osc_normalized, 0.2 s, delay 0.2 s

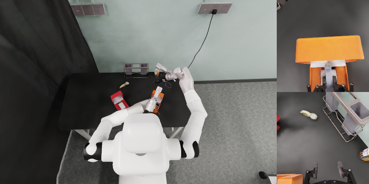R 618 -165 166, 31 59 -75, 89 -46 0, 48. L 439 -147 67, 48 -24 -85, -45 -89 0, 15. Camera -111 23 1227, 50 -2 -87, -3 -100 1

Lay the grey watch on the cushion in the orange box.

[0.000, 0.000, 0.000, 0.000, 0.000, 0.000, -0.41, 0.014, -0.003, -0.033, 0.003, -0.004, -0.002, 1.00]
